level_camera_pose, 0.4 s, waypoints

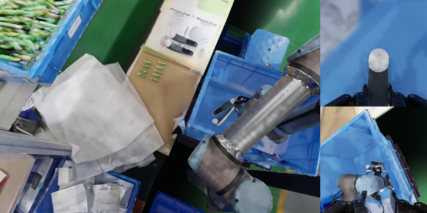R 546 658 394, -35 90 -26, 64 44 63, 42. L 486 1118 257, 4 99 -12, -94 0 -35, 33. Camera 903, -1 96 27, 100 1 0
R637664349465590474564544563042 L622779314504599488406500465033

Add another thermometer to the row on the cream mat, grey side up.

L621771314504599488406500465000
